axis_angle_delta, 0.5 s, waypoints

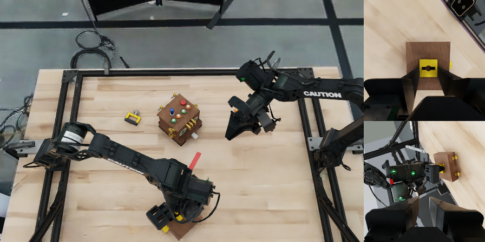R 23 -115 196, -69 66 -29, 0 -41 -91, 14. L -175 39 63, -29 -6 -96, -65 74 15, 36. Camera -309 19 1022, 42 1 -91, -1 -100 -1

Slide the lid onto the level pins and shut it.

right position: 0.0 0.0 0.0; gripper: 1.4
left position: 0.1 0.1 2.1; rotation: -0.67 -0.04 -0.74 0.1; gripper: 0.0
